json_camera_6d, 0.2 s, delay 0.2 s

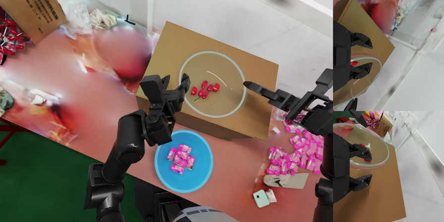R 339 -106 596, -41 -52 75, 81 16 56, 56. L 38 -135 556, 23 -75 62, 93 -3 -38, 55. Camera 910, 14 -20 -97
{"right": {"position": [0.339, -0.106, 0.596], "rotation": [0.415, -0.839, -0.353, 0.810, 0.163, 0.563], "gripper": 0.056}, "left": {"position": [0.038, -0.135, 0.556], "rotation": [-0.300, -0.660, -0.688, 0.925, -0.026, -0.378], "gripper": 0.055}}

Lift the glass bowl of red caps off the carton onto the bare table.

{"right": {"position": [0.333, -0.107, 0.607], "rotation": [0.417, -0.840, -0.348, 0.810, 0.169, 0.561], "gripper": 0.055}, "left": {"position": [0.043, -0.136, 0.567], "rotation": [-0.303, -0.663, -0.685, 0.924, -0.030, -0.381], "gripper": 0.055}}
